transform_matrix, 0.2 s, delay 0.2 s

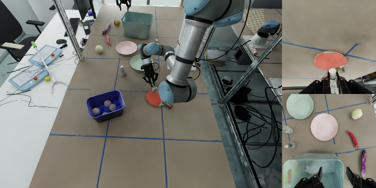R 558 -346 316, 0 -1 -100, 98 -19 0, 70. L 280 395 87, -29 62 -73, -93 -35 6, 19. Camera 369 1119 988, 0 -58 -82, -100 -2 1
right matrix: 0.195 0.981 0.003 0.558 0.981 -0.195 -0.008 -0.346 -0.008 0.004 -1.000 0.316; gripper: 0.070
left matrix: 0.218 -0.933 -0.286 0.280 -0.698 -0.353 0.623 0.395 -0.682 0.064 -0.729 0.087; gripper: 0.019

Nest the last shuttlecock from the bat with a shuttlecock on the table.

right matrix: 0.195 0.981 0.002 0.558 0.981 -0.195 -0.007 -0.346 -0.006 0.004 -1.000 0.316
left matrix: 0.102 -0.954 -0.282 0.269 -0.919 -0.200 0.341 0.308 -0.381 0.225 -0.897 0.157; gripper: 0.000
